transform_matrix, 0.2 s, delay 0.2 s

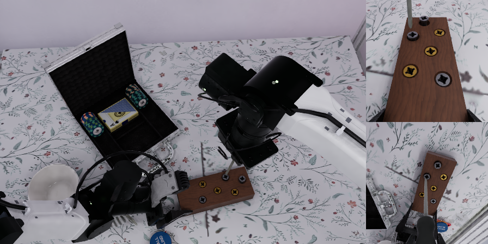R 288 -116 207, 7 8 -99, -87 -49 -10, 23. L 258 -8 36, 18 -85 -49, -98 -21 0, 72. Camera 17 -18 811, 50 1 -87, -3 -100 -2
right matrix: 0.492 -0.868 0.070 0.288 -0.870 -0.487 0.079 -0.116 -0.034 -0.100 -0.994 0.207; gripper: 0.023
left matrix: 0.104 -0.978 0.183 0.258 -0.482 -0.211 -0.850 -0.008 0.870 0.001 -0.493 0.036; gripper: 0.072

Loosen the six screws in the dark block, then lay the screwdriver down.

right matrix: 0.493 -0.868 0.060 0.289 -0.870 -0.490 0.062 -0.113 -0.025 -0.083 -0.996 0.200; gripper: 0.000
left matrix: 0.104 -0.978 0.183 0.258 -0.482 -0.210 -0.851 -0.008 0.870 0.000 -0.493 0.036; gripper: 0.031
